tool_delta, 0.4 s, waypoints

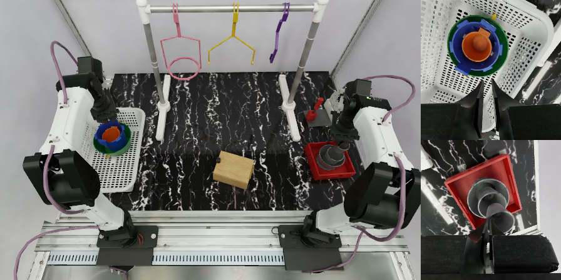R 426 700 405, 27 92 29, 94 -19 -28, 4. L -366 656 476, -22 90 39, 91 4 42, 10. Camera 850, -2 86 51, 100 2 0

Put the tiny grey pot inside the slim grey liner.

R500499506500499499496 L502499486501502500500
